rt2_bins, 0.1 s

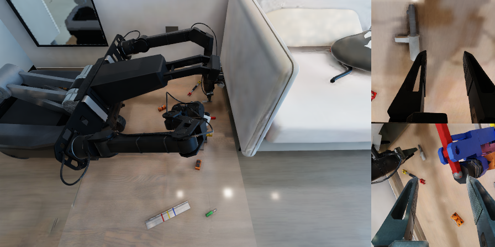R 322 -61 277, 46 54 -71, -33 -64 -70, 49. L 407 266 74, 15 -5 -99, 21 -98 8, 36. Camera 287 -663 980, -2 61 -79, 100 5 1

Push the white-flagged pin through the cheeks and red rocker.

0 128 128 128 128 128 128 129 128 133 127 135 128 129 165
